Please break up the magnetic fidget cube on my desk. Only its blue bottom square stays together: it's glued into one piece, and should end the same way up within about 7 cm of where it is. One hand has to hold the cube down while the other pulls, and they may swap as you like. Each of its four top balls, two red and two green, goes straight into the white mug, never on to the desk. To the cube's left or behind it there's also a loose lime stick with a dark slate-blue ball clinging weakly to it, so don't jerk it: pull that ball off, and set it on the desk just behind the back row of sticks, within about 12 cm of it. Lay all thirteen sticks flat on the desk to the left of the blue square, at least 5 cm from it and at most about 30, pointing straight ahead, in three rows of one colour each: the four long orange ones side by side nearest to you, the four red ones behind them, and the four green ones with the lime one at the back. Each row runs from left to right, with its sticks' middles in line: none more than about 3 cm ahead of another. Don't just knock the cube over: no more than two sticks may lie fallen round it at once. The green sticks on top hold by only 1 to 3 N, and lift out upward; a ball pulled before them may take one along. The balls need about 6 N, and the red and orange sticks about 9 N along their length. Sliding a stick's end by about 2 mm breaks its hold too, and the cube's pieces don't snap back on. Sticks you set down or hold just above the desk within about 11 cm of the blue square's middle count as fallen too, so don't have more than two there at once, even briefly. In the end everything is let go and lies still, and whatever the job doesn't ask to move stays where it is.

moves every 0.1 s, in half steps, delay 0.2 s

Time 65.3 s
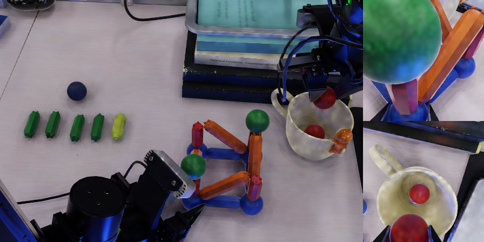C551 R553623362498599513599501512033 L506646333572537558563499422033

R508498499 L495500507
R508498499 L495500507
R508498499 L497500506
R504498500 L497500506
L495500507
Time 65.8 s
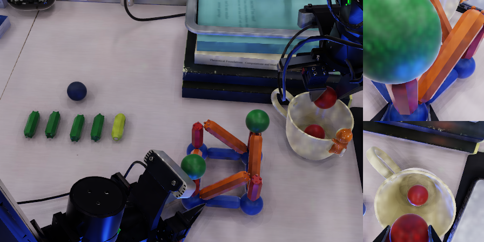C551 R553623362498599513599500511033 L506646333572537558563499422033

L495500507
L497500506
L497500506
R500528500 L495500507
R500554500 L497500506
R500566502 L497500506
R499560508 L497500506
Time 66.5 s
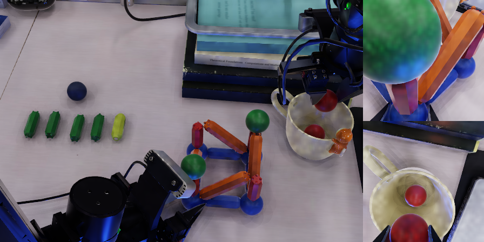C551 R554629361499599510599500511033 L506646333572537558563499422033

R499544510506500501490 L497500506
R499532510506500501490 L495500507
R499520506504500502514 L495500507
R501520494496500500511 L497500506
R503518486492500499509 L497500506
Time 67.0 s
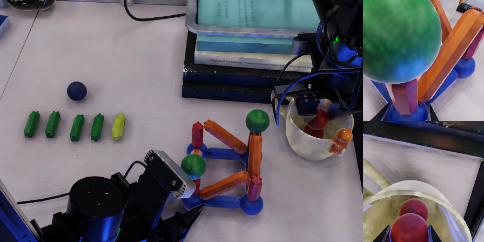C551 R553637364498599517599500511034 L506646333572537558563499422033

R499504494 L495500507
L495500507
L495500507
R500468498500498502500 L495500507
R500434498500494502500 L497500506
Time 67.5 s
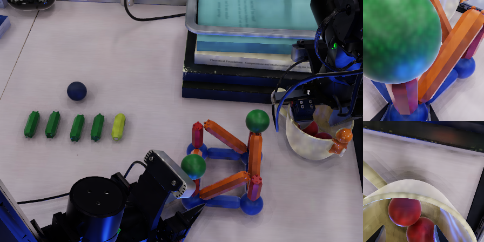C551 R554640362499599513599500510043 L506646333572537558563499422033

R496426498505480506500 L495500507
R491438493505466508500 L495500507
R481454488505458510500 L497500506
R474460484505456510500 L497500506
R464464481507454509500 L495500507
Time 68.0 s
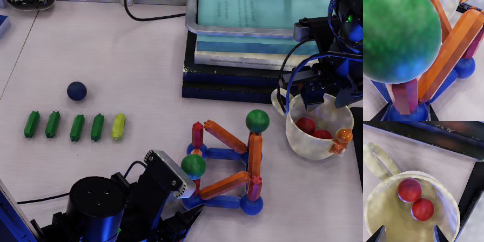C551 R553627361494599514596503526043 L506646333572537558563499422033

R458470480507454509500 L495500507
R454476476507454511507 L497500506
R455482474507456511507 L497500506
R454486476507456511500 L495500507
R452486478507454511500 L495500507
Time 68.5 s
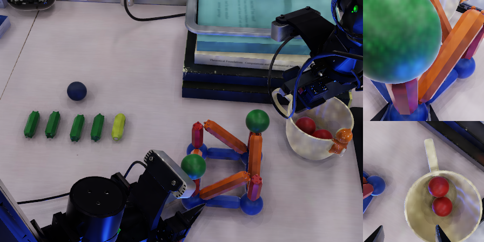C551 R545622356482597514582507557048 L506646333572537558563499422033

R452488476507454511500 L497500506
R451488474507456511500 L497500506
R451488474509456513500 L495500507
R452488476509454513500 L495500507
R452486476507454513500 L497500506
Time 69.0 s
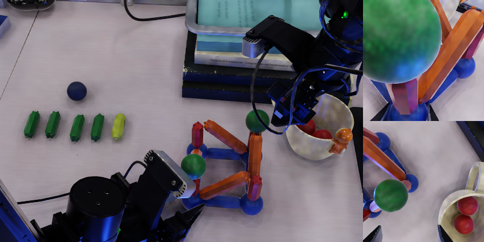C551 R535620350471595510558509581049 L506646333572537558563499422033

R449486475507454511500 L497500506
R451486472507456511500 L495500507
R451488474507456513500 L495500507
R453488474505456514500 L497500506
R451488472505454514500 L497500506
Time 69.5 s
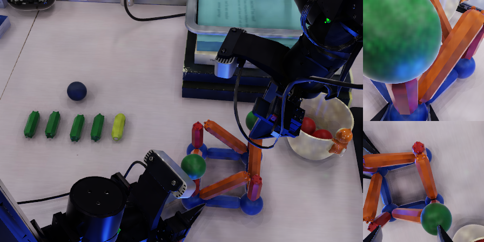C551 R525618345462592503527508596049 L506646333572537558563499422033

R451490470505454512500 L495500507
R453492472505456512500 L495500507
R468494481503472510500 L497500506
R472496482501476510500 L497500506
R472498484501476508500 L497500506
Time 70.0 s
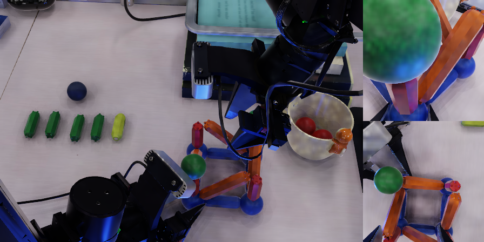C551 R516616340456590494495504600049 L506646333572537558563499422033

R470496483501476508500 L495500507
R474496484501480508500 L495500507
R481500488501484508500 L497500506
R481504490499486508500 L497500506
R481506490499486506500 L495500507
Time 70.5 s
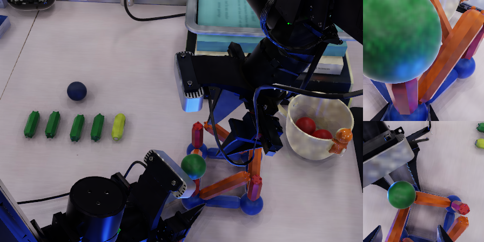C551 R512616338455589490481502598049 L506646333572537558563499422033

R481508490499486506500 L495500507
R483502492499488506500 L497500506
R487500495499494506500 L497500506
R491498495499496506500 L497500506
R493498495 L495500507
